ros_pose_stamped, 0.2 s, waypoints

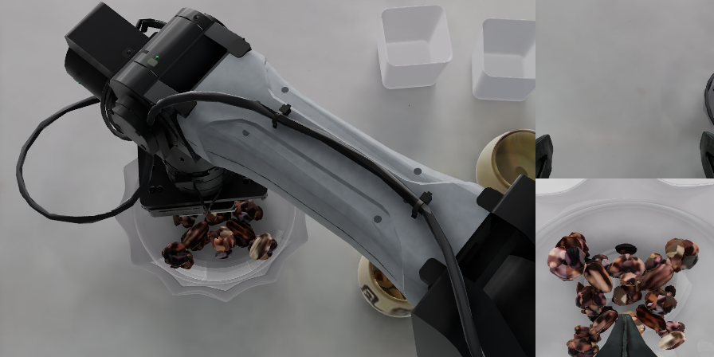R 287 66 62, -1 -1 -100, 10 -99 1, 0. L 273 328 306, 46 1 -89, 1 -100 -1, 98. Camera 63 11 772, 32 0 -95, 1 -100 0
right_pose: {position: {x: 0.2866, y: 0.0656, z: 0.0621}, orientation: {x: 0.999, y: 0.051, z: -0.006, w: 0.005}}
right_gripper: {position: 0.0000}
left_pose: {position: {x: 0.2729, y: 0.3283, z: 0.3062}, orientation: {x: -0.972, y: -0.002, z: -0.235, w: 0.004}}
left_gripper: {position: 0.0982}

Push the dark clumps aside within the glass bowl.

right_pose: {position: {x: 0.2845, y: 0.0619, z: 0.0559}, orientation: {x: 0.998, y: 0.056, z: -0.011, w: 0.011}}
